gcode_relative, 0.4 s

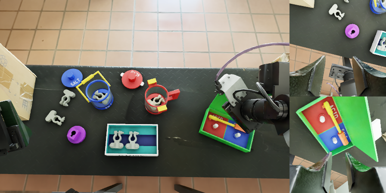R 259 -262 146, 32 3 -95, 66 -72 20, 26. L 183 334 261, 54 14 -83, 24 -97 0, 51. Camera 102 30 702, 38 1 -93, 1 -100 0

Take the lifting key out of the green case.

T1 G91 G1 X7.9 Y7.6 Z-61.7 A-7.0 B7.0 C12.2 S25.1
T2 G91 G1 X0.0 Y0.0 Z0.0 A0.0 B0.0 C0.0 S50.6
